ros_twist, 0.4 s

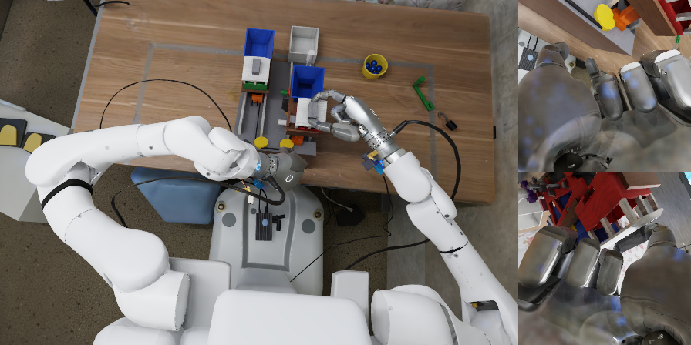R 418 -67 298, 8 87 -49, -100 10 1, 37, tips -63 -138 237, -61 -187 238, -29 -143 139, -8 -144 134, 11 -149 126. L 292 16 217, 56 13 -82, -2 -99 -17, 28, tips -64 148 220, -63 185 221, -33 153 124, -12 156 120, 8 161 112. Camera 107 43 1037, 20 2 -98, 8 -100 0

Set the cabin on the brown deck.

right_twist: {linear: {x: 0.000, y: 0.023, z: 0.000}, angular: {x: 0.00, y: 0.00, z: 0.00}}
right_gripper: {position: 0.000}
right_thumb: {thumb_x: 0.000, thumb_y: 0.000, thumb_z: 0.000}
right_index: {index_x: 0.000, index_y: 0.000, index_z: 0.000}
right_middle: {middle_x: 0.000, middle_y: 0.000, middle_z: 0.000}
right_ring: {ring_x: 0.000, ring_y: 0.000, ring_z: 0.000}
right_little: {little_x: 0.000, little_y: 0.000, little_z: 0.000}
left_twist: {linear: {x: 0.000, y: 0.000, z: 0.000}, angular: {x: 0.00, y: 0.00, z: 0.00}}
left_gripper: {position: 0.030}
left_thumb: {thumb_x: 0.000, thumb_y: 0.000, thumb_z: 0.000}
left_index: {index_x: 0.000, index_y: 0.000, index_z: 0.000}
left_middle: {middle_x: 0.000, middle_y: 0.000, middle_z: 0.000}
left_ring: {ring_x: 0.000, ring_y: 0.000, ring_z: 0.000}
left_little: {little_x: 0.000, little_y: 0.000, little_z: 0.000}
